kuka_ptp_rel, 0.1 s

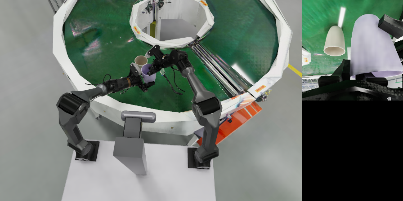R joints 23 112 -104 28 57 -40, 418 -19 215, 31 55 -77, -84 55 5, 7. L joints -26 105 -57 59 -35 -45, 382 0 162, 52 -79 -32, 83 56 -2, 72. Camera -187 -41 987, 46 2 -89, 6 -100 1

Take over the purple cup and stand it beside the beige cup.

R: PTP_REL {A1 0.11, A2 0.29, A3 -0.22, A4 -0.56, A5 0.02, A6 -0.14}
R: GRIP(0.0)
L: PTP_REL {A1 -0.02, A2 -0.03, A3 0.01, A4 -0.03, A5 0.05, A6 -0.04}
L: GRIP(30.8)
